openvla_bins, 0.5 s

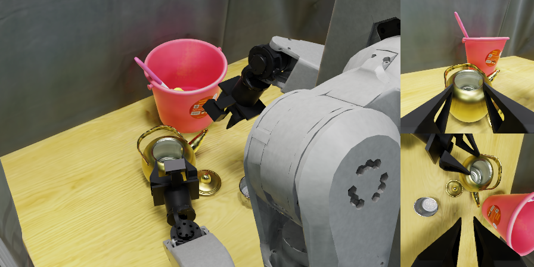R 60 -28 1130, -37 56 74, -59 -75 28, 23. L -70 68 1153, -19 -71 68, 98 -14 13, 59. Camera 1014, 0 -65 -76

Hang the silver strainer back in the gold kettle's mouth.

150 166 122 135 133 105 69 128 128 128 128 128 128 170
